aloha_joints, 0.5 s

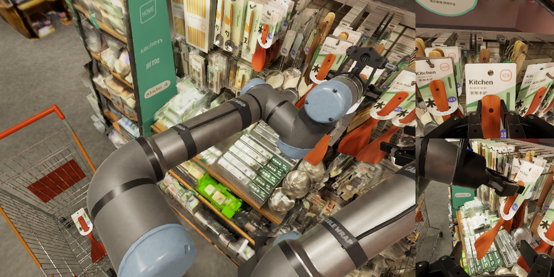R joints -147 -61 -100 -112 148 -94, 219 -415 1416, 69 49 -53, 57 -82 -1, 88. L joints -140 -100 -86 -18 98 -8, 406 -385 1419, 68 -60 -41, -64 -77 6, 30. Camera -125 8 1884, 55 3 -84, 7 -100 1
[-2.446, -1.746, -1.507, -0.319, 1.713, -0.134, 0.34, -2.563, -1.072, -1.737, -1.962, 2.579, -1.637, 1.00]

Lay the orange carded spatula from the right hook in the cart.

[-2.466, -1.663, -1.595, -0.308, 1.731, -0.143, 0.00, -2.563, -1.072, -1.737, -1.962, 2.579, -1.637, 1.00]
